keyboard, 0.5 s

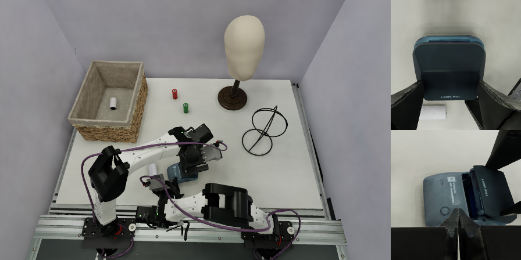R -82 933 319, 5 20 98, 89 -45 4, 0. L -26 914 363, 22 98 4, 21 -1 -98, 63. Camera 991, 0 86 51, 100 0 0

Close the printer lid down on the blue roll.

L> d8 r2 w2 l1 x3
